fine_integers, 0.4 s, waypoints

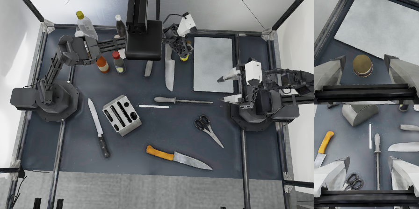R 0 -244 298, -1 81 -58, 100 1 0, 62. L 269 -144 152, 29 -65 -71, -91 -41 0, 61. Camera -267 -27 1037, 26 1 -96, 5 -100 0
48,-24417,29785,-16433,-16508,-8448,6220,26905,-14367,15204,21535,-13996,8942,6089

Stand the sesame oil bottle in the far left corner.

57,-24417,29783,-16440,-16507,-8449,6220,27219,-14306,13755,21692,-14090,8753,2130
